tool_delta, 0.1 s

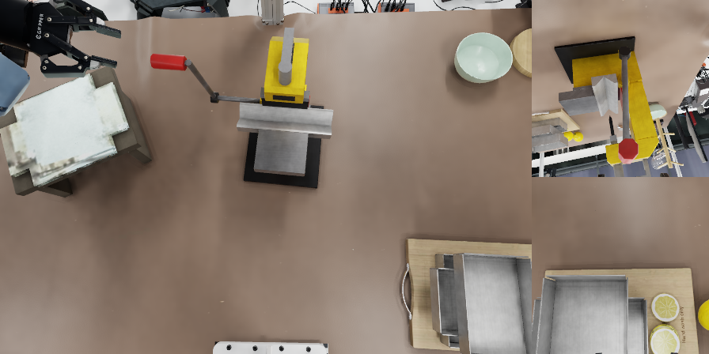R 487 591 -95, -3 98 21, 100 4 -5, 60. L -282 473 339, 88 48 -2, 12 -17 98, 50. Camera 833, -5 97 23, 100 5 0

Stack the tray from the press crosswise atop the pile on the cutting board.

done
